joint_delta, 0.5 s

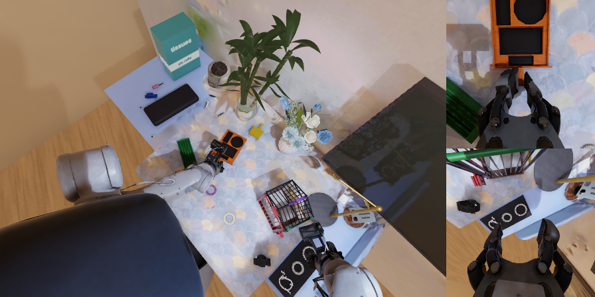R joints 44 -72 -72 -87 -1 -29 15, 503 -199 190, 19 19 -96, 98 -13 17, 76. L joints 102 -96 -85 -110 95 36 -50, 346 289 18, 50 35 -79, 57 -82 0, 11. Camera 230 -11 1020, 15 33 -93, 91 -41 0

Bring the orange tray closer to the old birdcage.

R391542503585555510489501 L500500500500500500500489
